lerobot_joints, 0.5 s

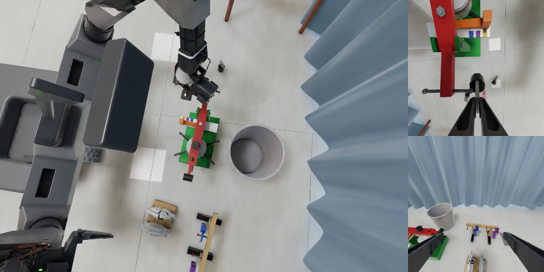R joints -1 2 0 -3 1 0, 153 -333 520, 83 1 -55, 2 -100 0, 94. L joints -32 106 -56 16 32 65, 278 227 324, 3 27 -96, -100 8 -1, 6. Camera 365 -89 1080, -2 16 -99, 99 15 0
{"right_j1.pos": -1.1, "right_j2.pos": 2.1, "right_j3.pos": -0.1, "right_j4.pos": -3.5, "right_j5.pos": 1.2, "right_j6.pos": -0.4, "right_grip.pos": 100, "left_j1.pos": -31.6, "left_j2.pos": 105.8, "left_j3.pos": -56.2, "left_j4.pos": 16.1, "left_j5.pos": 32.1, "left_j6.pos": 65.0, "left_grip.pos": 6}

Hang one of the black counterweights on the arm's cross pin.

{"right_j1.pos": -1.1, "right_j2.pos": 2.1, "right_j3.pos": -0.1, "right_j4.pos": -3.5, "right_j5.pos": 1.2, "right_j6.pos": -0.4, "right_grip.pos": 100, "left_j1.pos": -30.7, "left_j2.pos": 107.2, "left_j3.pos": -60.7, "left_j4.pos": 18.9, "left_j5.pos": 31.8, "left_j6.pos": 65.9, "left_grip.pos": 0}
